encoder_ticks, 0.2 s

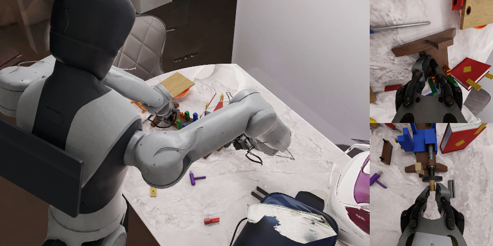R joints 20 -61 -85 -69 -16 -24 -43, 493 -248 86, 27 69 -68, 96 -23 15, 14. L joints 9 -80 20 -72 -121 21 58, 513 54 44, 50 10 -86, 83 -36 44, 0. Camera -613 -669 1398, 60 35 -72, 50 -87 0
2281,1354,1079,1265,1863,1771,1557,14,2147,1134,2279,1228,670,2289,2704,0

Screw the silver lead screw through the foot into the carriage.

2263,1338,1080,1313,1842,1740,1537,0,2146,1134,2279,1228,669,2289,2704,0
